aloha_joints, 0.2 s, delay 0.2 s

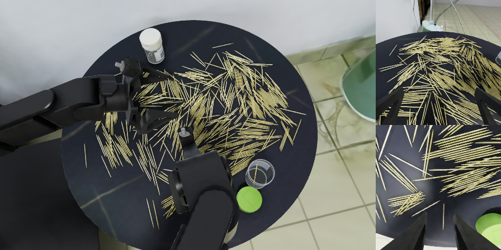R joints -59 8 77 -61 -54 41 77, 464 11 35, -2 4 -100, 100 4 -1, 35. L joints -3 -4 1 105 6 1 -33, 447 222 70, 93 -1 -37, 1 -100 4, 99. Camera 453 -77 565, 4 41 -91, 97 -24 -7
[-0.060, -0.064, 0.020, 1.825, 0.104, 0.012, -0.572, 0.99, -1.037, 0.144, 1.342, -1.060, -0.935, 0.717, 1.351, 0.35]

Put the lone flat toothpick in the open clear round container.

[-0.060, -0.064, 0.020, 1.825, 0.104, 0.012, -0.572, 0.99, -1.072, 0.155, 1.406, -1.052, -0.948, 0.704, 1.316, 0.35]
